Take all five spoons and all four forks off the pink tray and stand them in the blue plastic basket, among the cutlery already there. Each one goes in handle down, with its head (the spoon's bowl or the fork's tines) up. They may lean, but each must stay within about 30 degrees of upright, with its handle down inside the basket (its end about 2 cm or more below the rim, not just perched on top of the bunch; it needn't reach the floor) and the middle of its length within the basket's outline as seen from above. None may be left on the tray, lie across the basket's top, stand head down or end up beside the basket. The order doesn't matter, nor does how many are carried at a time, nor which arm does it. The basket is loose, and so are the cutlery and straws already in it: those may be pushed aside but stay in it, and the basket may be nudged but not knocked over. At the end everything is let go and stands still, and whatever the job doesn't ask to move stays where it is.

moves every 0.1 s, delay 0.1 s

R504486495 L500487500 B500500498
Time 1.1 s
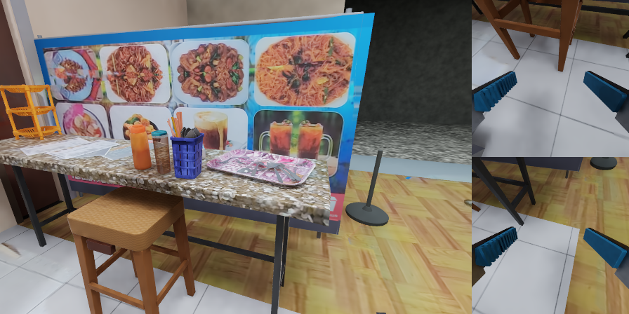C519 R602688374501568573600503495091e606646248 L393699365501567575600502497092e386649237 E500519

R505474489 L500469503
R509461485e529495498 L500456503
R512453483e538491501 L500449503
R514451481 L500446503
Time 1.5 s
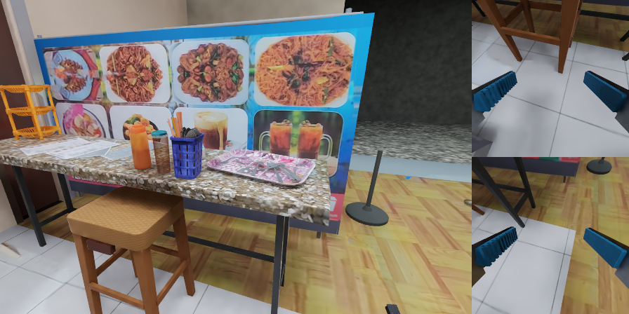C519 R605673370502568573600504495091e612645249 L393687364500567574600503498092e384649239 E500519

R513449482 L500445503
R512449482e534485512 L500445502
R512449482e540480515 L501445502
R514450482 L501445503
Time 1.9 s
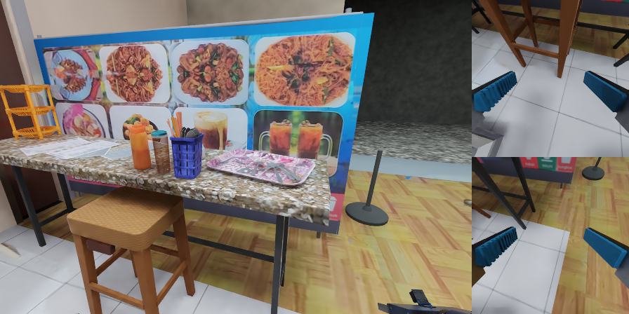C519 R611651362501568573600504494091e624640253 L392665364500567574600503498092e382648247 E500519

R513449483 L501445503
R512449484 L500446503
R512451484e526472525 L500447503
R510457486e526471522 L501453503
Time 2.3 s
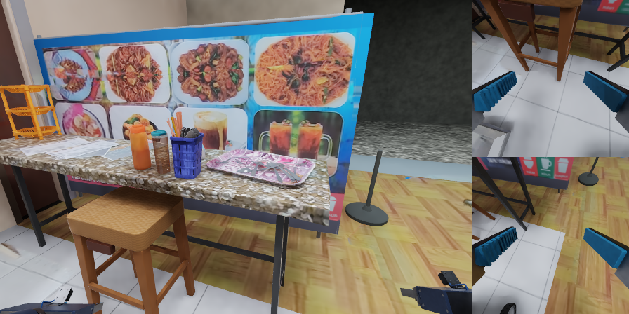C519 R616628355501568573600504495091e634632262 L392644364499567574600503498092e382644262 E500519

R510463488 L501458502
R504481493 L501475502
R501496498 L502490502
R499503500 L502496501
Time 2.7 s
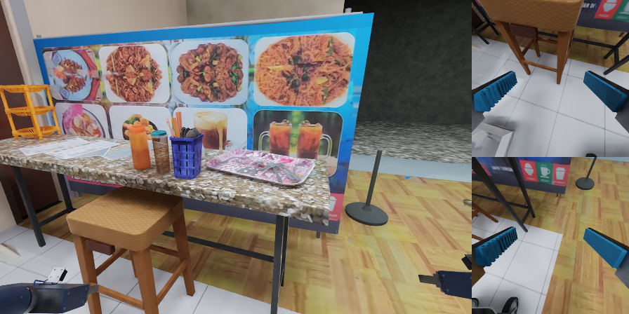C519 R620615351502568574600504495091e640623269 L392632365500567574600503498092e382639273 E500519

R498503500 L501496501
R498503500 L501497501
R499503500 L501497501
R499502500 L501498501
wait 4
Re512493494
Re524485489
Re527482487
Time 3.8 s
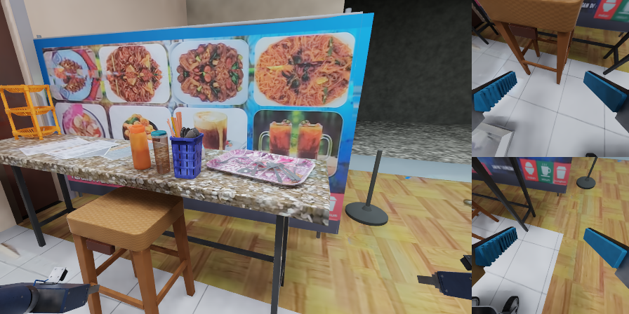C519 R619616351501568573600504495091e643621268 L392631365500567574600503498092e382639274 E500519

Re528479486
Re530475485
R501502499e531471483
R501503498e531467482
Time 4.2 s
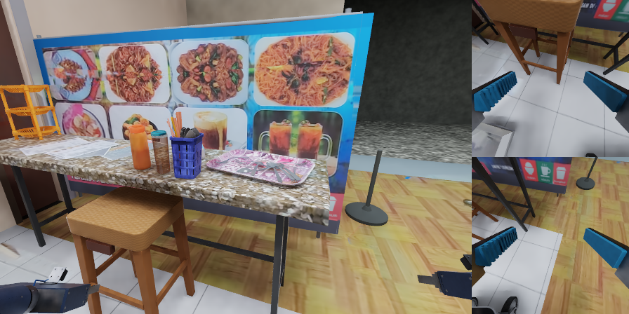C519 R619615351501568573600503495091e652614264 L392631365500567574600503498092e382639274 E500519

R501503498e531465482
R501504498e529462483
R501504498e527461482
R502504498e525459483
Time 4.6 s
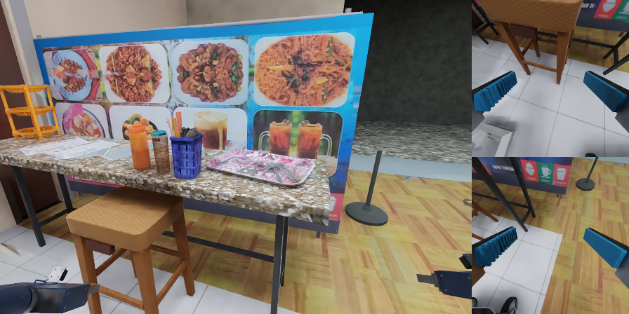C519 R619615351501567574600502496091e661604259 L392631365500567574600503498092e382639274 E500519

R503504497e522457483
R503505497e520456483
R504505497e517455484
R504505497e515455484
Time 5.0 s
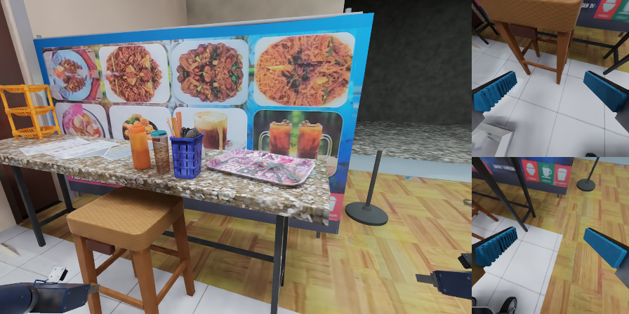C519 R618615352501567574600502497091e667591255 L392631365500567574600503498092e382639273 E500519

R505505497e512455484
R505505497499502502500e509456484
R504505497499502502500e507456485
R505509496498502503500e506458485
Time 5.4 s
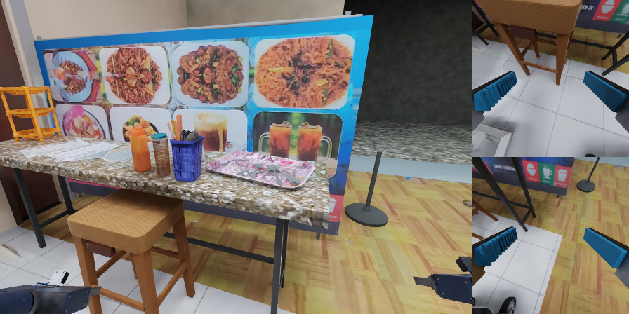C519 R620615357500567574600501500091e674579259 L395631365499566575600502500092e386637270 E500519

R505510495498502503500e505460486 L500502499
R506510494497502503500e504463488 L500505499
R506510494497502504500e504464490 L500507499
R506509493497503504500e504465491 L500508499
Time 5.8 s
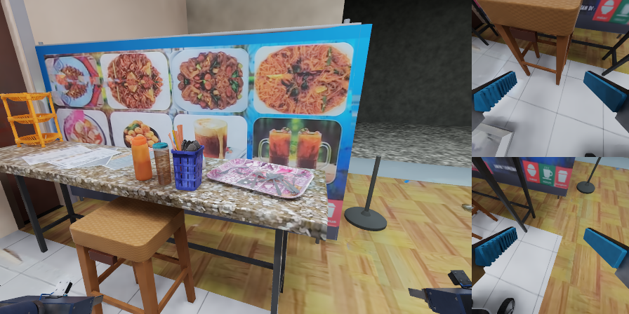C519 R620625354501567575600500499091e674577253 L395639364499566575600502499092e385640262 E500519

R507508492497503504500e503466492 L500508499
R507508492497502504500e503466492 L500509499
R507509491496502504500e503467493 L500509499
R507510490496503504500e503468495 L500509499
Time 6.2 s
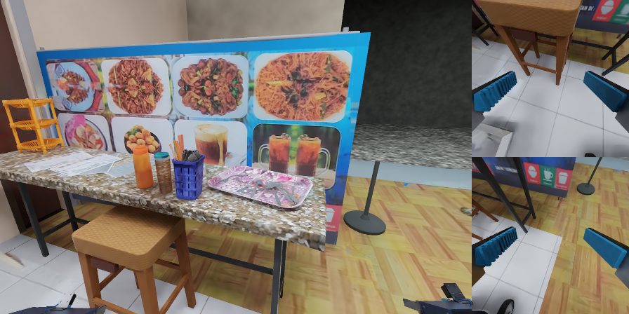C519 R621638353500566575600500500091e676581252 L396653361499566575600502499092e388646251 E500519

R504508494498502504500e501471499 L500510499
R502509495498501502500e500474502 L499510498
R501510496e499476505 L500509498
R500510497e498477507 L500510499
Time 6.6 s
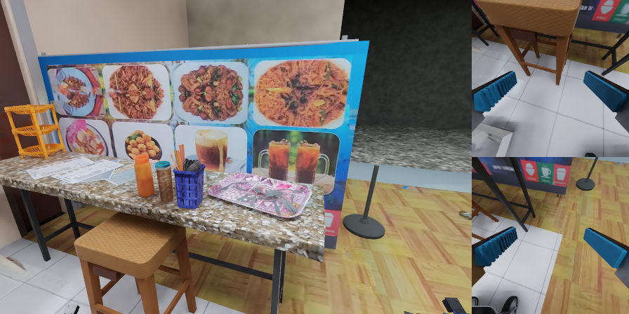C519 R622650350500568573600503498091e676582251 L396665360499566575600503499092e388650243 E500519

R499511497e498478507 L500510499
R499510498e497479509 L500510499
R499510498e497479510 L500510499
R499511497e496479511 L500510499
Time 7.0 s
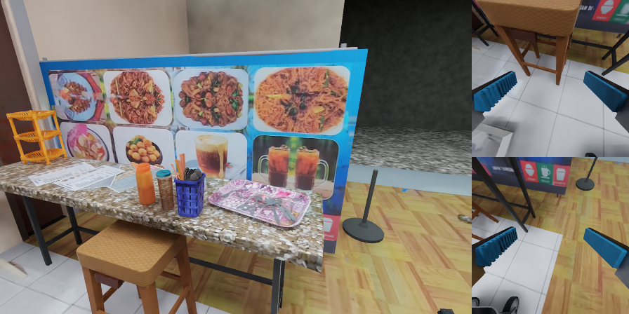C519 R622654355500568573600503497091e675578258 L396669363499566575600503500092e389645241 E500519

R499510498e496480512 L500509498
R499510498e495480513 L500509498
R499510498e494480514 L500510499
R499510498e493481515 L500510499
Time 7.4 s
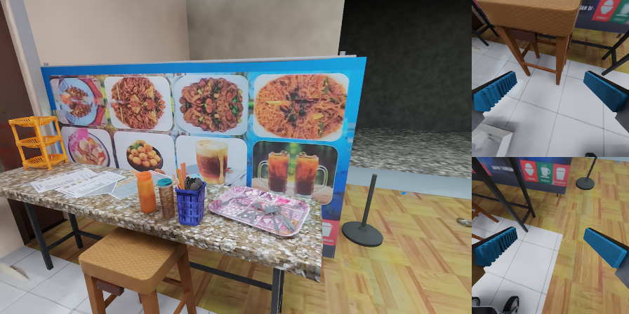C519 R623666359498568573600503499091e677582267 L397681362497566575600503502092e393648237 E500519

R499510498e493482515 L500510499
R499510498 L500510499
R499510498 L501510498
R500512499 L500511499
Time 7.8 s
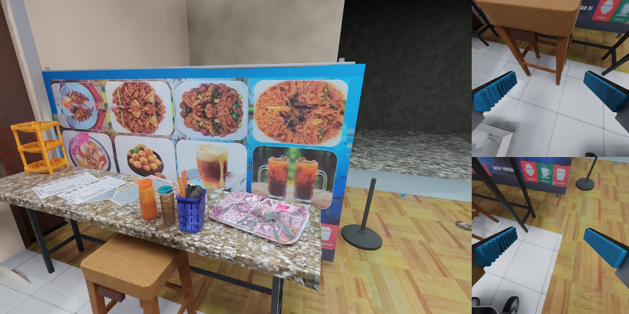C519 R622673355500568573600503498091e672583266 L396688364499566575600503499092e390648237 E500519

R500510499 L500510500
R500507499 L500507500
R500504500 L500504499
hold
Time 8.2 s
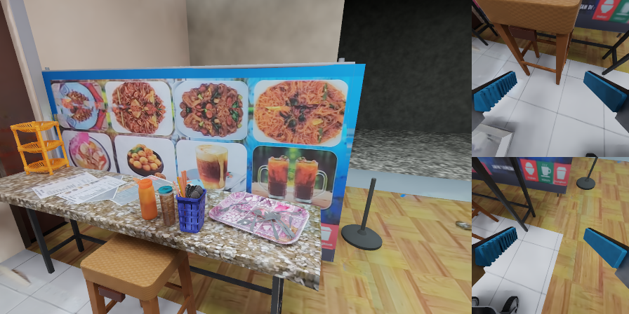C519 R622675355500568573600503498091e672583267 L396691364499566575600503499092e390648236 E500519

hold
hold
Re497491506
Re494483512
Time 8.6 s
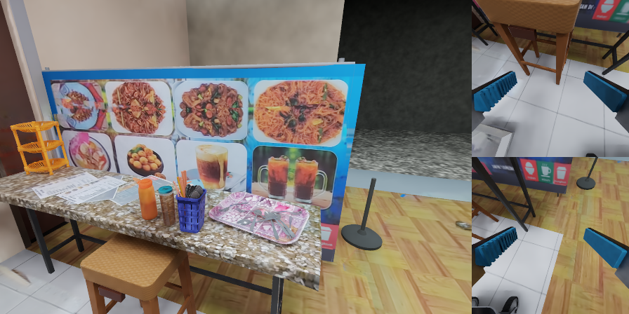C519 R622676355500568573600503497091e671583267 L396691364499566575600503499092e391647236 E500519

R499498500e493479514 L500497500
Re491480515 L500500500
R500502499e489481518 L501503500
R500505499e487481520 L501505499
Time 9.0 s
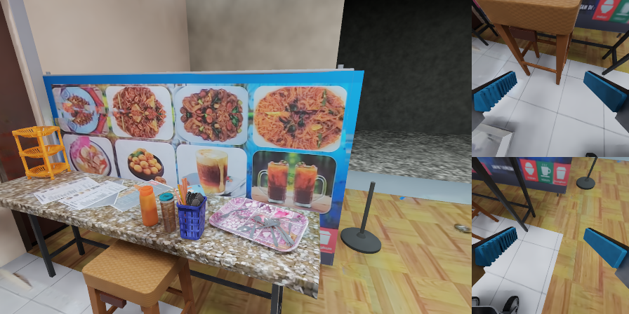C519 R624684352500568573600503496091e670585269 L398699363500566575600503498092e393647235 E500519

R500506500e485483522 L501507499
R500507500e484484522 L500508499
R499508500e482485523 L501508499
R499508500e480486523 L501509499
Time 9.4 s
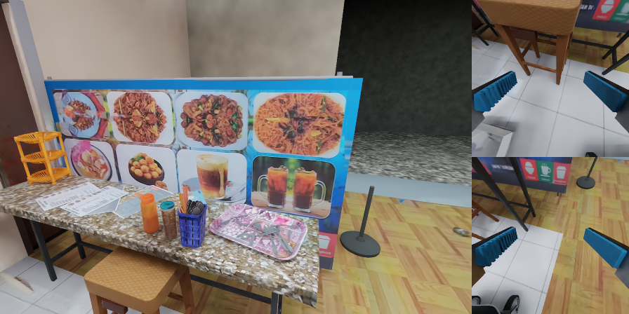C519 R621688352500569573600504497091e663583275 L395703361499566575600503499092e393643234 E500519

R500508499e480487523 L501509499
R500507500e479488523 L501509499
R499508501e477490522 L502510499
R499507501 L502509499
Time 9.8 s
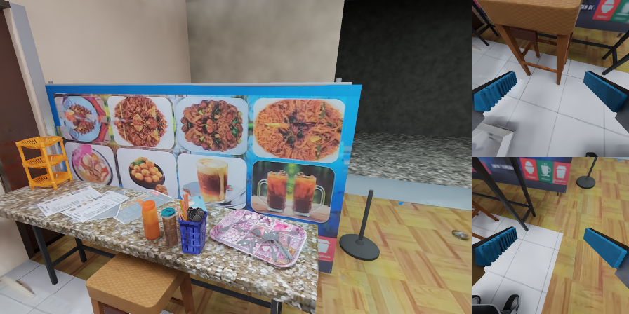C519 R621702353500569573600504497091e657591282 L394717363499566575600503499091e395648237 E500519

R500507501 L502508499
R501508500 L501510498
R500507500 L501509499
R500505500 L501506499
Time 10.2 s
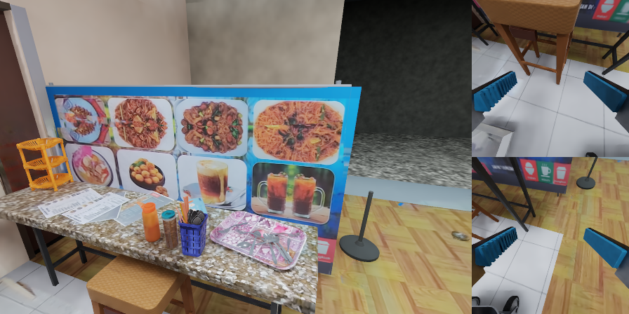C519 R621704355500568573600504497091e655591287 L395720364499566575600503499091e397647239 E500519

R500503500 L500503500
hold
hold
hold
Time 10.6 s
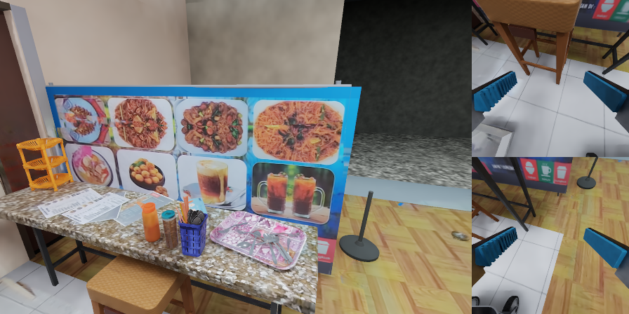C519 R621705355499568573600504497091e654591288 L395721364499566575600503499091e397647239 E500519

R499499500500500501500e501500499
R493499500499499503500e502499498
R487498499498499506500e504498496
R480495499498499509500e505497495
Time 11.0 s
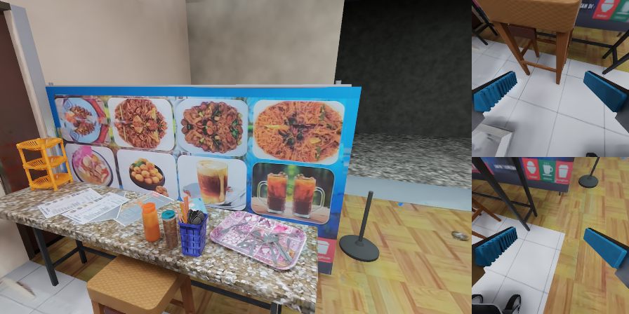C519 R619705355497569572600507498091e655591287 L395721364499566575600503499091e397647239 E500519

R474493499497499511500e507497493
R470490498496498513500e508496491
R467486497495497514500e510495490
R464482496495496514500e511494488
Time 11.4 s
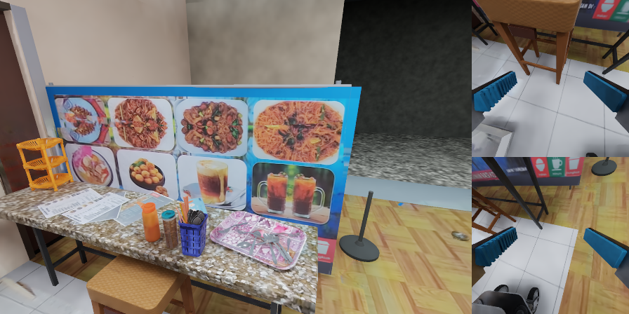C519 R608702354483571569597524500091e658590284 L395721364499566575600503499091e397647239 E500519

R464478494495496515500e511494487
R466475492494495514500e512493485
R468471491493494513500e513492484
R472468488493494512500e513492482
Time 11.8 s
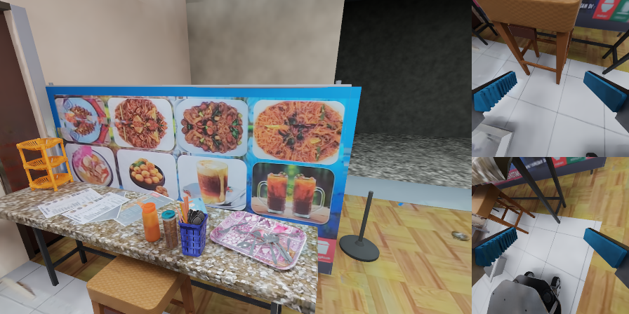C519 R592692351463571560590544503091e663587278 L395721364499566575600503499091e397647239 E500519

R479467486494493509500e513492480
R486468484493493507500e513491479
R493469482493494505500e513491479
R501470481493495502500e512491478
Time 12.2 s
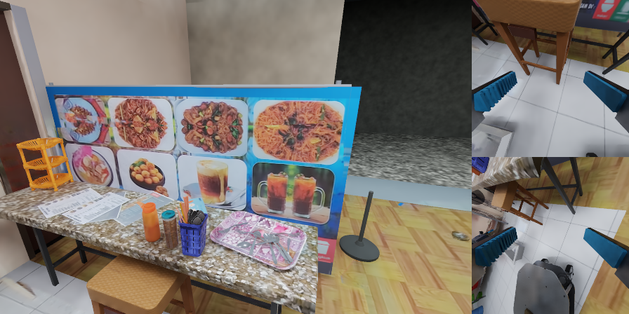C519 R584678345449571549583556506091e668584270 L395721364499566575600503499091e397647239 E500519

R511473481494495498500e511491477
R521477481494496495500e511491476
R528479482493498492500e510492476
R536482483494500490500e509492476
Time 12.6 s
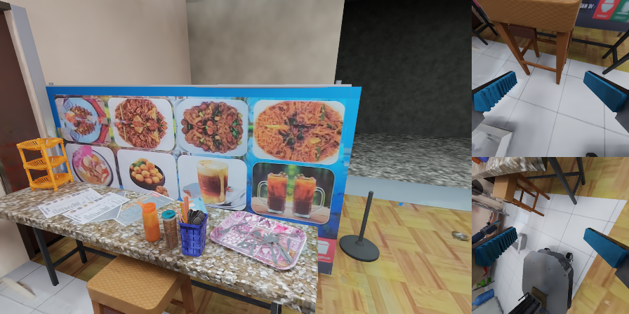C519 R589667337449577538584554505091e673580260 L395721364499566575600503499091e397647239 E500519

R544484484495502488500e508491475
R550484486495505487500e507492476
R554483487496507486500e506492477
R556483488497508485500e505492478
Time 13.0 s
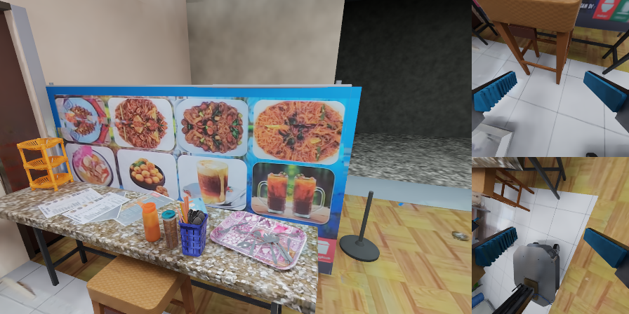C519 R608660330465587533592539497091e676577250 L395721364499566575600503499091e397647239 E500519

R557482489497509485500e504493480
R557481489498511486500e503494481
R554481489499511486500e502495481
R550481488499511487500e502495484
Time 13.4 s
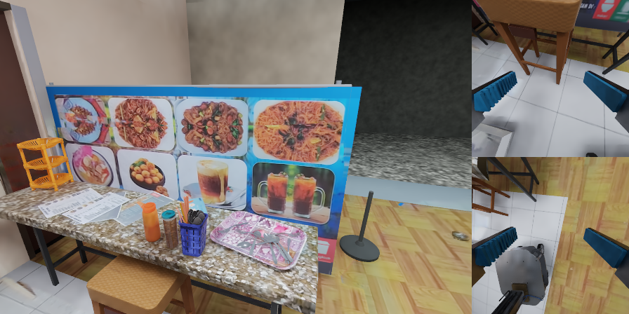C519 R631653325489594533597518482091e678574242 L395721364499566575600503499091e397647239 E500519

R545481489499511489500e501496486
R539482490500510491500e501496487
R530485492500508493500e501497489
R522489494500506495500e500498493
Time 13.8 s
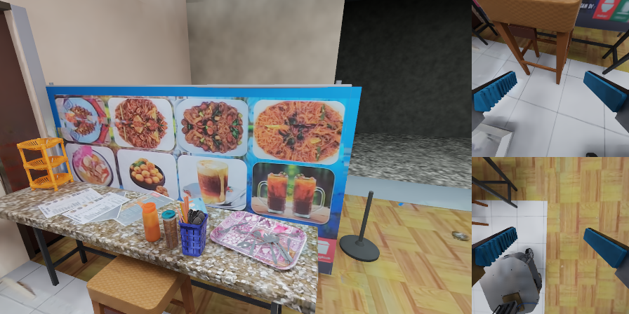C519 R649646321507594532594504467091e678572236 L395721364499566575600503499091e397647239 E500519

R513493496501503497500e500499495
R506497498e500499497
R502500499
hold
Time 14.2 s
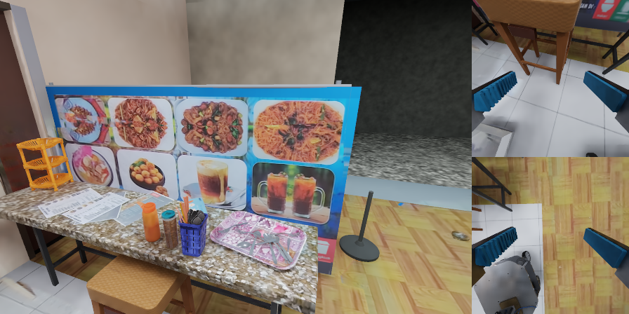C519 R653644319512594533593501464091e678572234 L395721364499566575600503499091e397647239 E500519

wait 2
B505501504
B510502508
B514503511
B518504513
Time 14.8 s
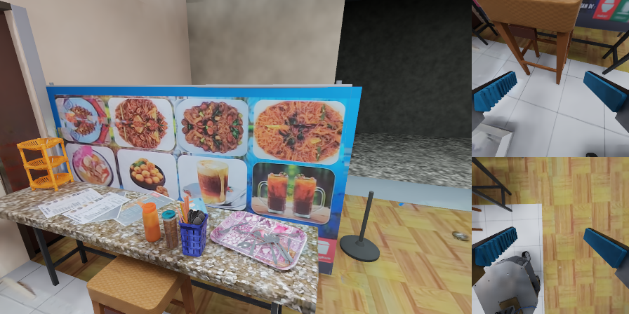C519 R653644320512594533593501464091e678572235 L395721364499566575600503499091e397647239 E500519

B520505514
B520505515
B521505515
B521505516
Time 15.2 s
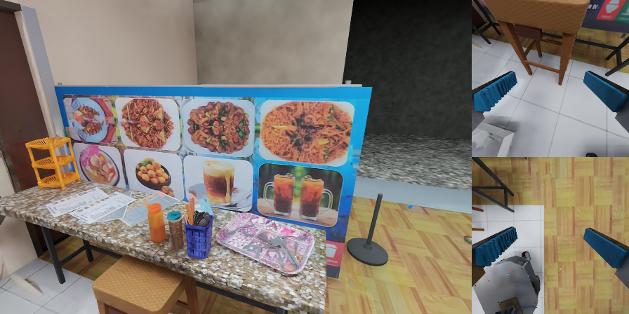C519 R653647320512594533593501464091e678575235 L394724364499566575600503499091e397650239 E500519

B521505516
B520505515
B520505515
B520505515
